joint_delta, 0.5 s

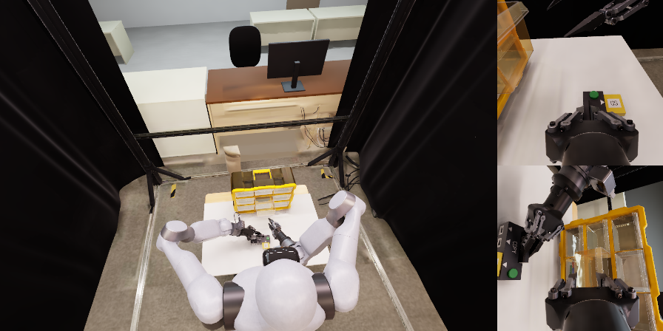R joints 31 62 -123 126 57 -33 72, 437 -63 190, 85 33 -41, 44 -2 90, 37. L joints -15 -53 97 -84 -57 -11 22, 408 -16 47, -2 -77 -64, -100 2 0, 13. Camera -80 74 1383, 63 -3 -78, -9 -100 -3

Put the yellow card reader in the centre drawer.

R432504636526717536577510 L500500500500500500500489
